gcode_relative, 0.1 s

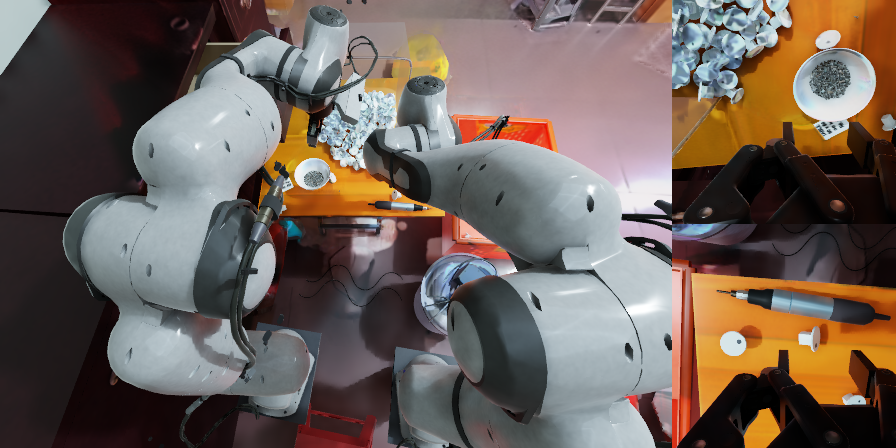R 516 -67 95, -3 -1 -100, -19 98 0, 57. L 588 194 181, 1 21 -98, -100 0 -1, 53. Camera 67 0 845, 36 12 -92, 16 -98 -7

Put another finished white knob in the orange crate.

T1 G91 G1 X0.0 Y0.0 Z0.0 A0.0 B0.0 C0.0 S57.8
T2 G91 G1 X-0.3 Y0.2 Z0.5 A0.0 B0.0 C0.0 S51.9
